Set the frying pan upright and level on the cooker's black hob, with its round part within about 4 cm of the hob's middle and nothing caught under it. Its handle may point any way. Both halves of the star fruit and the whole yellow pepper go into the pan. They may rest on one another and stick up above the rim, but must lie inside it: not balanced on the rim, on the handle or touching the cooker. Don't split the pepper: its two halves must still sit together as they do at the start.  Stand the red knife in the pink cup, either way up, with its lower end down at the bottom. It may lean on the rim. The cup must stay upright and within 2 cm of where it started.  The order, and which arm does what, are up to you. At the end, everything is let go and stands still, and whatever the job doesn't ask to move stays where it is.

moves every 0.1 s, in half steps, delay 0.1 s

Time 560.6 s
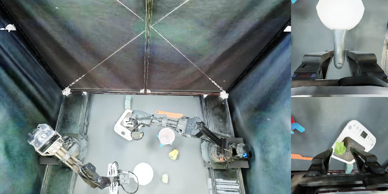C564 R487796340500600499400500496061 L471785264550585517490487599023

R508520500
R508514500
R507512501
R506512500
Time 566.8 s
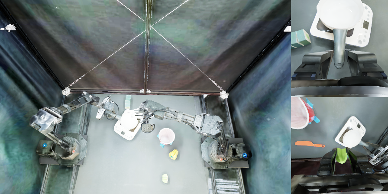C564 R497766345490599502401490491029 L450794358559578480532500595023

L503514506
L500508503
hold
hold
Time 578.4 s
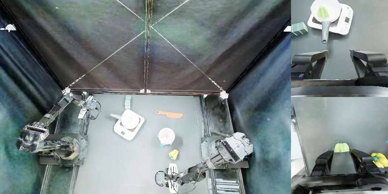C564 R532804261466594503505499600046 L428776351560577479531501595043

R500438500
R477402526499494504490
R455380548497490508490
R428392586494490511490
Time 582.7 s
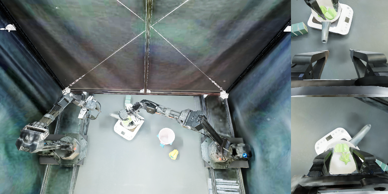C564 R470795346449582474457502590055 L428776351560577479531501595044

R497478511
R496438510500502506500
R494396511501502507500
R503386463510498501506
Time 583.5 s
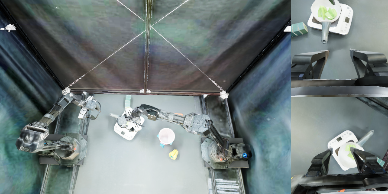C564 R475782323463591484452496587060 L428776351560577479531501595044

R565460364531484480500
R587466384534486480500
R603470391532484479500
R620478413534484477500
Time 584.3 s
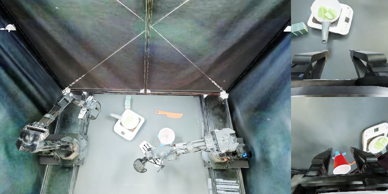C564 R514781293493598517433483572060 L428776351560577479531501595044

R654512507530486476500
R644520514525488480500
R636528517524490482500
R605534514518492484500
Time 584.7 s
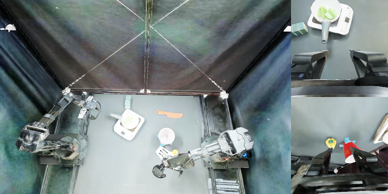C564 R543786295506594534424482563060 L428776351560577479531501595044

R578540510514494489500
R541526504508496494500
R517508503
R504498501
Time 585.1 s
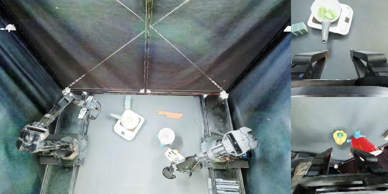C564 R550791296509592539422482560060 L428776351560577479531501595044

hold
hold
hold
hold
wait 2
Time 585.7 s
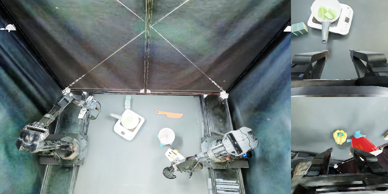C564 R550790296508592539422481560060 L428776351560577479531501595044

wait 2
R493526499
R483550497
R483564500
R489562506
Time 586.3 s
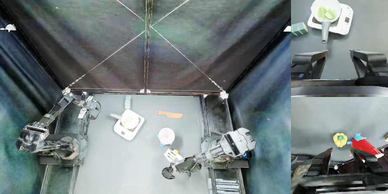C564 R548797295508592539422481560060 L428776351560577479531501595044

R492550509
R496540510
R496524510
R500514508
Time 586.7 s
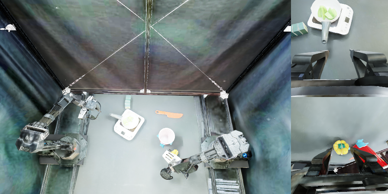C564 R547803295508592539422481559060 L428776351560577479531501595044

R500508508
R501506507
R501506507
R501506507
R501504507
R500504508
R501506507
R501504507
R500504506
R501504507
R501504507
R500508506
R500514506
R501512507500502500460
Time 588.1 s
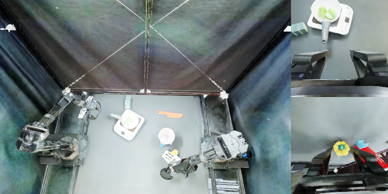C564 R547804295507592539422481559055 L428776351560577479531501595044

R501510507499502499460
R501506507500502497460
R501506507500502497460
R500506508501502499460
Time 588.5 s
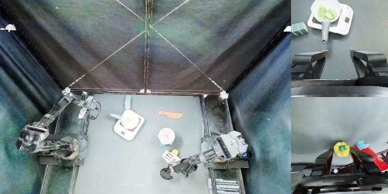C564 R547804295507592539422481559048 L428776351560577479531501595044

R500506508501502499460
R500474508
R501444507500504500490
R490398513497514511490
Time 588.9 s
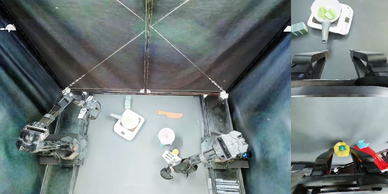C564 R548798296508592539423481561047 L428776351560577479531501595044

R477368514493524521490
R458358531492534528490
R445362541490536530490
R424376560490540533490
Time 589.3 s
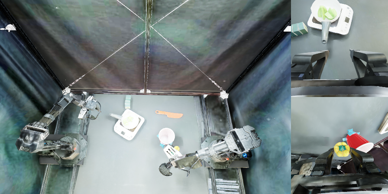C564 R542778299502594535436474573047 L428776351560577479531501595044

R410386568490542535490
R396406579490544538490
R388420586490544538490
R379442594490544538490
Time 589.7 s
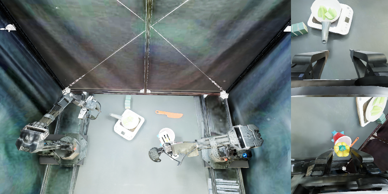C564 R526762311491595530463468587047 L428776351560577479531501595044

R373454596492546540490
R370474599492546540490
R372488601490544538490
R374506601492542537490
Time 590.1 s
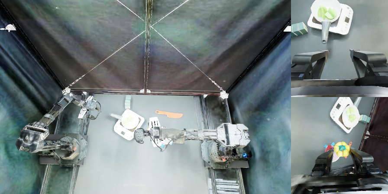C564 R503759329478593530499470595047 L428776351560577479531501595044

R377518601492540537490
R388536586494534534490
R401546579496532533490
R424556562496526527490
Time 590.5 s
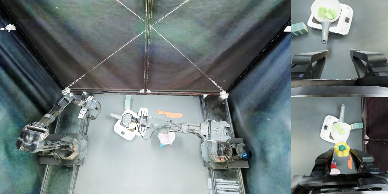C564 R485768341469590531525476594047 L428776351560577479531501595044

R441562551497522523490
R462560538500518520490
R475556528500514517490
R489552520501506510490
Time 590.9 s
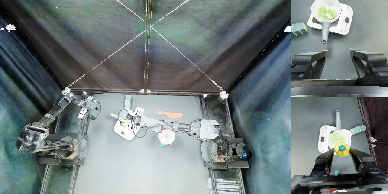C564 R480779345464587533536480591047 L428776351560577479531501595044

R496548516501502504490
R496532516
R497526514
R497510514
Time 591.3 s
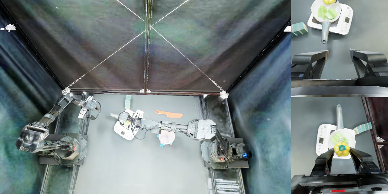C564 R479787346464587534536480591047 L428776351560577479531501595044

R497500514
R499494516
R499494516
R500494514
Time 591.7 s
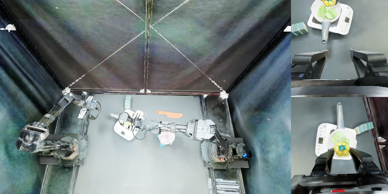C564 R479788346464587534537480591047 L428776351560577479531501595044

R500494514
R500494511
R499494510
R499494510
R499494510
R499494510
R499494510
R499494510
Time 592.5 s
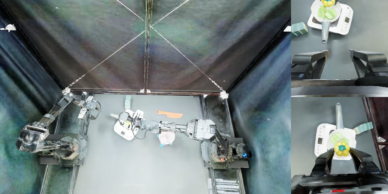C564 R479788347464587534537480591047 L428776351560577479531501595044

R499494507
R499494507
R499494507
R497494503
R497494500
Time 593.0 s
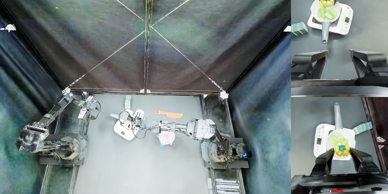C564 R479788347463586534537480591047 L428776351560577479531501595044

R497494500
R497494500
R497494500
R497494500
R497494500
R497494500
R497494500
R497494500
R497494500
R499494501
R497494500
R497494500
R499496501
R499500501
R499508501
R499506501500500503514
R500506500500500500509
R504508499499500499506
R506510500
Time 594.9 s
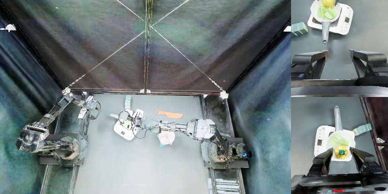C564 R478788348462586535538480591056 L428776351560577479531501595044

R506510500
R506510497
R503470492
R501432482
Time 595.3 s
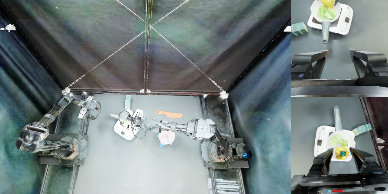C564 R479787348463587534538480590056 L428776351560577479531501595044

R516382490496496493489
R528348497491490489489
R568360514486486483494
R603384535484486482500
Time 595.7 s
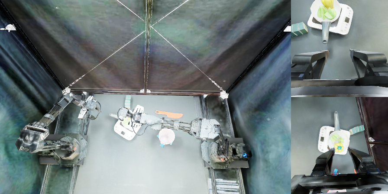C564 R484767347468590528530481593045 L428776351560577479531501595044

R634430552483488480500
R647468553482486476500
R649524546479484473500
R643556541479484473500
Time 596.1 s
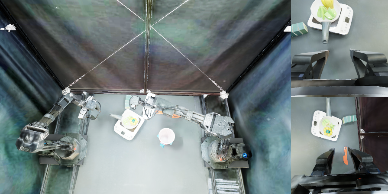C564 R508758358478596517519487597045 L428776351560577479531501595044

R626592535479484473500
R612614529480484475500
R585632517482484476500
R565642511482486479500
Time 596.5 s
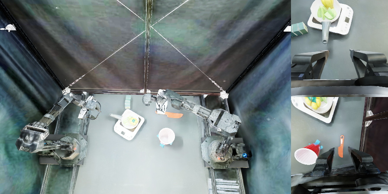C564 R529777365492600505507496600045 L428776351560577479531501595044

R542630503484490482500
R531614497487492484500
R517574491490494490500
R511542491493496493500
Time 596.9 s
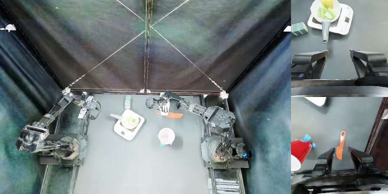C564 R533791366498600500503500600045 L428776351560577479531501595044

R510522490494498494500
R508520489494500497500
R508520489494498497500
R507518490494500497500
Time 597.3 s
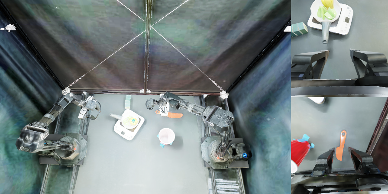C564 R533792366498600500503500600045 L428776351560577479531501595044

R510518490494500494500
R507516490496500496500
R507516490496500496500
R506516489494498497500
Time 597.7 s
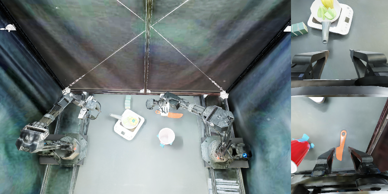C564 R533792366498600500503500600045 L428776351560577479531501595044

R506516489494498497500
R506516489494500497500
R507516490496500496500
R507516490496500496500
R507516490496498496500
R506516489494500497500
R506516489494500497500
R507516490494500497500
R507516490494498497500
R508482489496500496500
R508448489496500496500
R504464507496504499500
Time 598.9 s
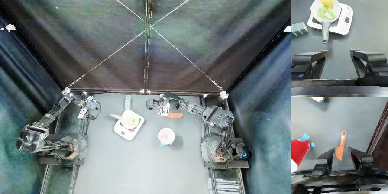C564 R534789366500600499503501600045 L428776351560577479531501595044

R503502525497510500500
R504548524497514500500
R503576514496514499500
R501584501496510499500
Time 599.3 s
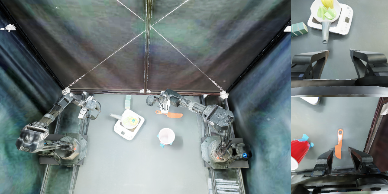C564 R533793371498600500511500599045 L428776351560577479531501595044

R506586492494508497500
R506576489494504497500
R507572490494502497500
R508560489494502497500
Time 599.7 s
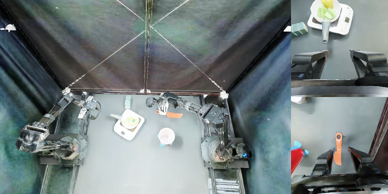C564 R533802371498600500513500599045 L428776351560577479531501595044

R508554489496500496500
R510546487494500494500
R508540486494500494500
R508530486494500497500
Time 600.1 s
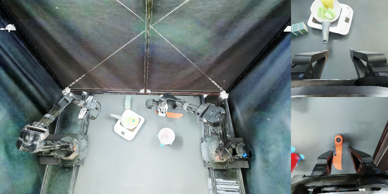C564 R533808371498600500513500599045 L428776351560577479531501595044

R508524486494500497500
R510524484496500496500
R510524484494500494500
R510522484494500494500
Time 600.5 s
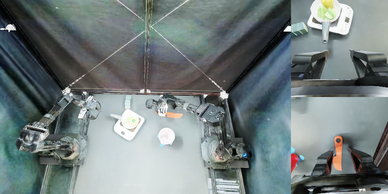C564 R533808371498600500514500599045 L428776351560577479531501595044

R510522484493500496500
R511526483493500496500
R510524484494498494500
R510524484494498494500
R510524484494498494500
R511526483494500494500
R511526483494500494500
R510524484494498494500
R508522483493498496500
R508524483493498496500
R510524484494498494500
R510522484494498494500
R510524484494498494500
R511532475494500494500
R514538466494498494500
R511536469493498496460
R513536470494498494460
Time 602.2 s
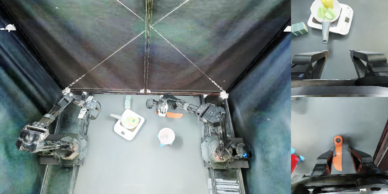C564 R533808370496600501514500599031 L428776351560577479531501595044

R514536477493498493470
R517536480493498493479
R517534480493498493479
R516534482493500493479
R517504480493500493490
R518472479493498493490
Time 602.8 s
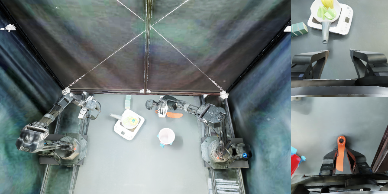C564 R532808370496600501514500599023 L428776351560577479531501595044

R514422480490492501490
R501374484490486516490
R486350489490482527490
R479348487489482531490
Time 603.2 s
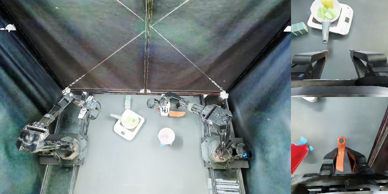C564 R533790368491599495506505600023 L428776351560577479531501595044

R466348480487480535490
R456352476487478535490
R445354470486476537490
R436358465485474538490
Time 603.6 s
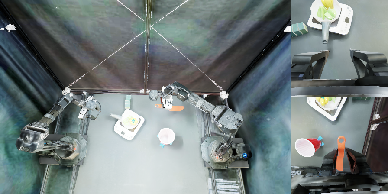C564 R525761365469594485490512599023 L428776351560577479531501595044

R429360458486474540490
R424364452486474542490
R421372441486472542490
R415380429485470541490
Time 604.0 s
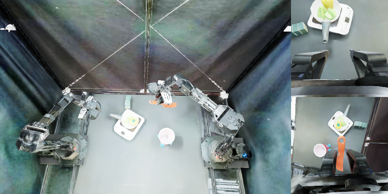C564 R514739360452584476476514596023 L428776351560577479531501595044

R419396408485468541490
R422406386485466541490
R456432369485468538490
R488448356486470540490
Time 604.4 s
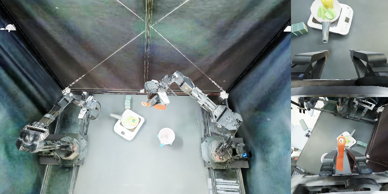C564 R502723345439569461457512590023 L428776351560577479531501595044

R522482364487474535490
R541508380487478530490
R555536397486480525490
R562550404484480524490
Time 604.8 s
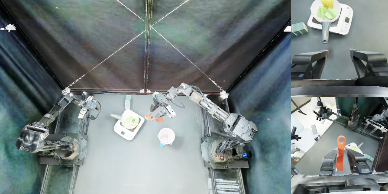C564 R511722322432552448442504581023 L428776351560577479531501595044

R563574414483480525490
R565590421483482525490
R551616449483486520490
R537634469483488517490
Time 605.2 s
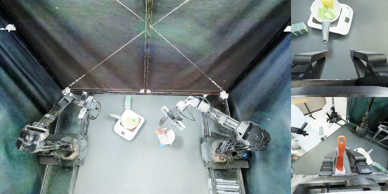C564 R521737310431538438432496574022 L428776351560577479531501595044

R525636491484494510490
R521632507486498500490
R518618513487502496490
R518606513489502497490
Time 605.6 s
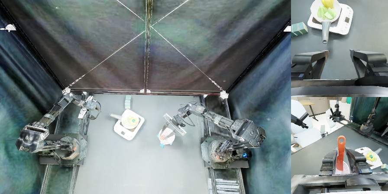C564 R525756311431534436431495572022 L428776351560577479531501595044

R514590508489502497490
R513578507490502496490
R511564503492500497490
R510554499492500497490
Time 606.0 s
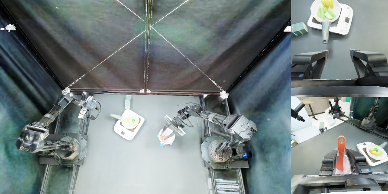C564 R526768314431534436431496572022 L428776351560577479531501595044

R508536494492500497490
R506520492492502497490
R504514493492502497490
R504514493492500497490
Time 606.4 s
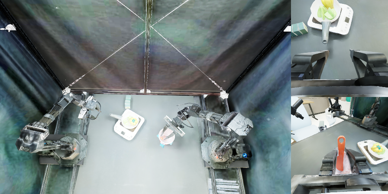C564 R527771314431534436431496573022 L428776351560577479531501595044

R504512493492500497490
R504512493493500499490
R504510493493500499490
R504512493493500499490
R504512493493500499490
R504512493493500499490
R504512493492500497490
R504512493492500497490
R504512493493500499490
R504512493493500499490
R504510493493500499490
R506510494493502499522
R503510494493500499522
R504510493493500499518
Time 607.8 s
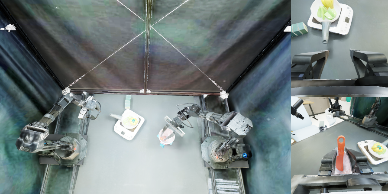C564 R527771314431533436431496573040 L428776351560577479531501595044

R504512493493500499500
R504510493493500499500
R504510493492500497500
R503510492492500497500
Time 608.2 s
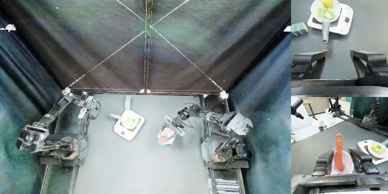C564 R527771314431533436431496573044 L428776351560577479531501595044

R517494503493500499500
R530480515492500497500
R544458532493502499500
R551444539
R548448537
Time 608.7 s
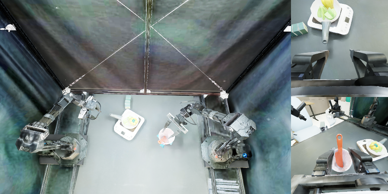C564 R533765320430533436432498573044 L428776351560577479531501595044

R541456530
R523474514
R508490503494498500500
R501498496494498500500
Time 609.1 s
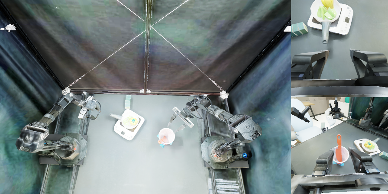C564 R538759324430534437432497573044 L428776351560577479531501595044

R500502494494498500500
R499500496494498500500
R499502496493498501500
R499502496493500501500
